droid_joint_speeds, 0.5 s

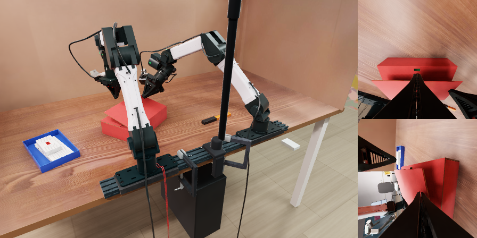R joints 26 136 111 -49 -55 10, 397 94 101, -21 81 -55, 30 -48 -82, 0. L joints -5 121 110 -79 -1 -37, 406 225 126, -1 0 -100, 54 -84 0, 0. Camera -592 453 565, 76 -42 -49, -48 -88 0

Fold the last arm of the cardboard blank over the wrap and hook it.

[0.06, 0.08, -0.05, 0.10, 0.14, 0.10, 1.00, 0.00, 0.00, 0.01, -0.01, 0.00, 0.00, 1.00]
